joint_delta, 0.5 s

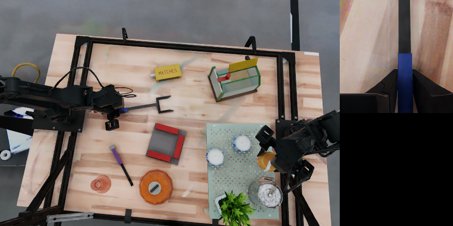R joints 30 58 64 -70 -8 -19, -131 -281 239, -34 28 -90, -63 -77 0, 62. L joints 12 61 12 -9 0 -2, 46 244 19, 11 -48 -87, -97 -25 2, 13. Camera -200 25 1005, 25 2 -97, 9 -100 1

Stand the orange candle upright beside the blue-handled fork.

R496505498513503509488 L499506495511500499487
